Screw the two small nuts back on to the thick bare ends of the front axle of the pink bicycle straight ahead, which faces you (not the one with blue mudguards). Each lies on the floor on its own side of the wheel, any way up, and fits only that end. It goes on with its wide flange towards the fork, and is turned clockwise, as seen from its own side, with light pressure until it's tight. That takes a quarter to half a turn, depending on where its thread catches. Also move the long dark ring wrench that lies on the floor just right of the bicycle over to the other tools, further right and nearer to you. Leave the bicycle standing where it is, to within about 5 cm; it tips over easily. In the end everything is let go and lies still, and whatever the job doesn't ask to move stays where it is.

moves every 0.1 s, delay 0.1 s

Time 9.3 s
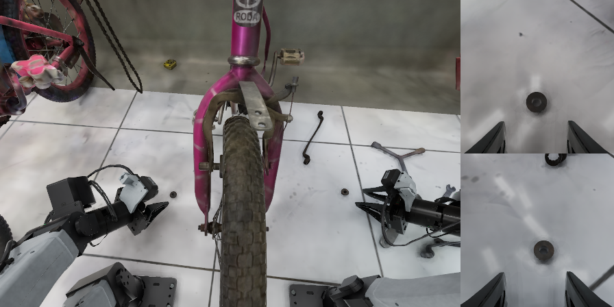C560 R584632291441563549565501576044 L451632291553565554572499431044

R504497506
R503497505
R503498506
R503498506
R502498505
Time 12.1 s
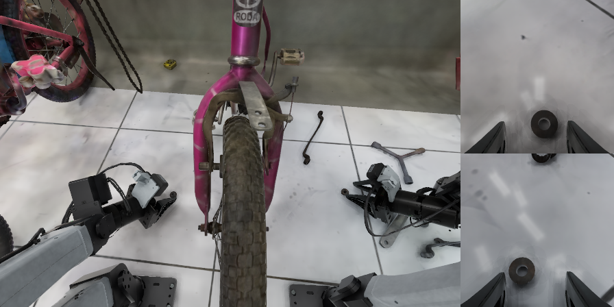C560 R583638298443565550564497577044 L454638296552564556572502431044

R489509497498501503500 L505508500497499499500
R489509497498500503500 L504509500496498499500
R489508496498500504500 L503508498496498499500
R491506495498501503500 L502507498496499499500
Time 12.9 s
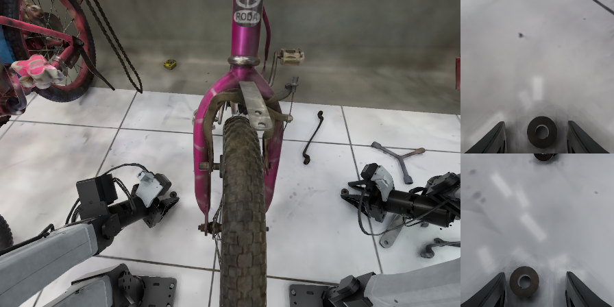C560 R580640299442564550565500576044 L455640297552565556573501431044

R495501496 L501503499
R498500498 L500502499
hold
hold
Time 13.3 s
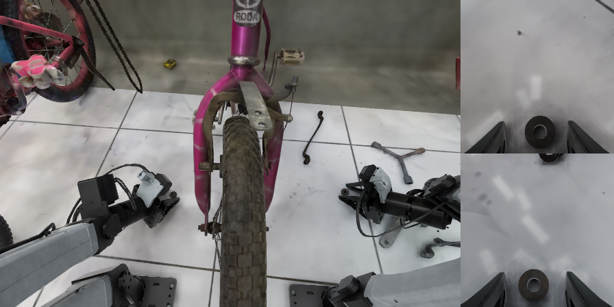C560 R579641298441563550565501576044 L455641296552565555573499432044

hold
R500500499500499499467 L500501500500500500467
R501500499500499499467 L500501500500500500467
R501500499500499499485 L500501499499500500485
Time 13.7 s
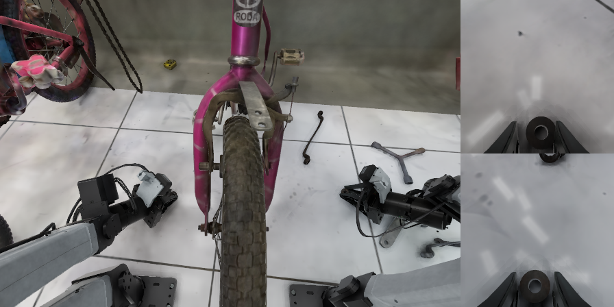C560 R579641298440563550565501576027 L455641296552565555573500432027

R501500499500500499494 L500500499499500500494
R501500499500500499494 L500500499499500500494
R501500499500500499494 L500500499500500500494
R501500499500500499504 L500500499500500500504
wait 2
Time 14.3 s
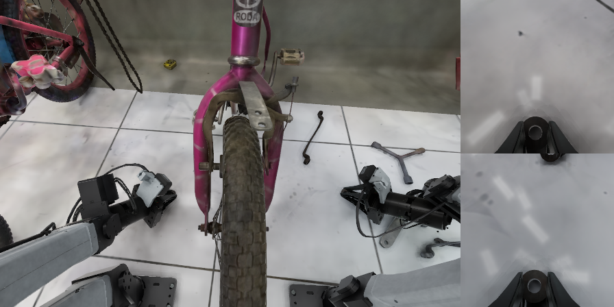C560 R579641298441563550565501576018 L455641297552565555573500432018

hold
hold
R502494500498498496500 L498494501498501503500
R503487500495497492500 L496489501496502506500
R506486501493496487500 L492486506496503511500
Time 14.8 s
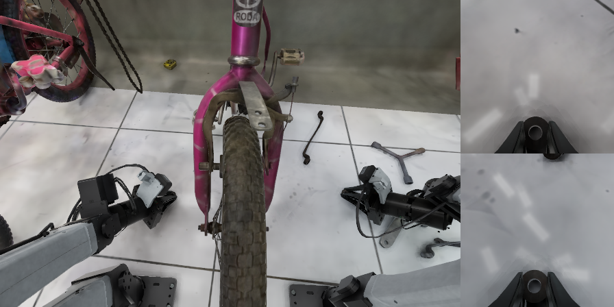C560 R579640296441566548564502577018 L456641295553567552573496432018

R509488505492496483500 L488485511497504515500
R513493506490496481500 L484485516498505518500
R513496505488497480500 L482486518498506521500
R515497504488497479500 L481489517496507522500
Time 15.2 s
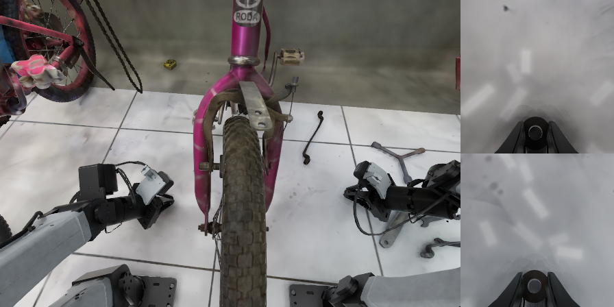C560 R579637296449577540559498580018 L454640292548578541571493430018

R515497504488498479500 L480492515494507523500
R516497504488498478500 L479494515493507523500
R516497504488498478500 L479494515493507523500
R517496504489498477500 L479495515492507523500
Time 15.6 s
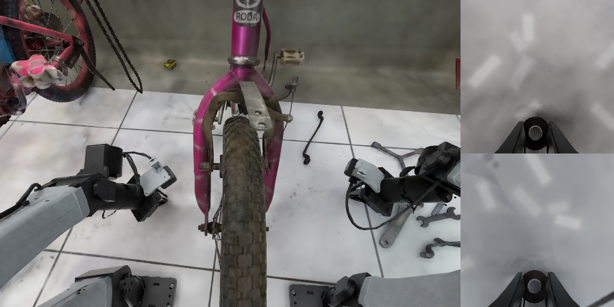C560 R581638296467591524553496585018 L450638293531592524566498425018

R518495505489498477500 L479495514492507523500
R518494505489498477500 L479494515492507523500
R518493506489499477500 L478494515492507523500
R518493505490499476500 L479494515492507523500
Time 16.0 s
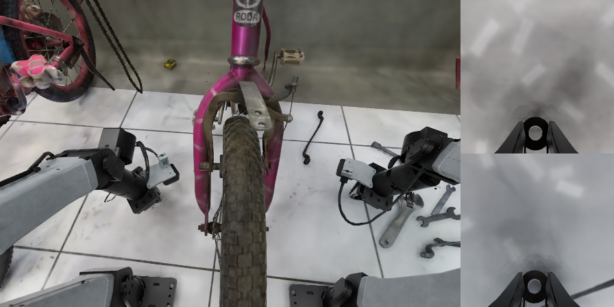C560 R584638295487599511546497589018 L445638293512599508560499420018

R518493505490499476500 L479495514492507523500
R518493505490498476500 L479495515492507523500
R519493506490498476500 L479495515492506523500
R518495506489498476500 L479495515492506522500
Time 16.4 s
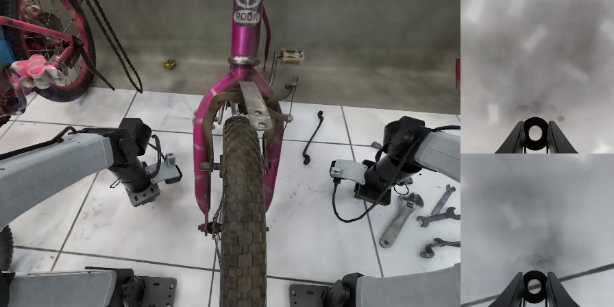C560 R587637295509600500540497591018 L440637293492599493553498415018

R517497504488498476500 L480494514492506522500
R516499504489498477500 L481496515492505522500
R516498506490498478500 L483497515493505521500
R514498507494500484500 L487498515497503515500
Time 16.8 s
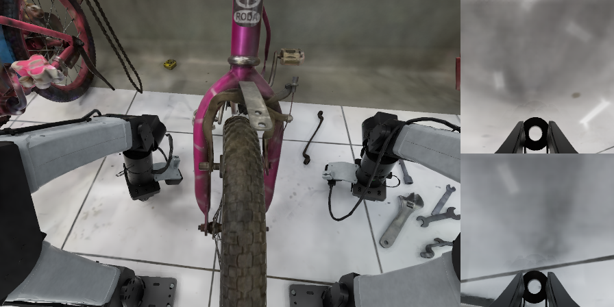C560 R589637295530595489535500594018 L435637293471593479547495412018

R511500507497501489500 L490500514501502510500
R508502507499501492500 L494502513503501507500
R506506508499500494500 L496505512502501505500
R504509507499500495500 L497508512502501505500
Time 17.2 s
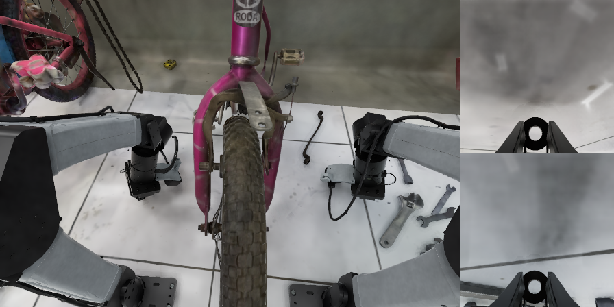C560 R592637294539591485534501594018 L433637293461589476546496411018

R503509506499500496500 L498507512502501504500
R501507504498501497500 L498505512503501503500
R500505502 L499502511503501502500
R500504502 L499501511503501502500
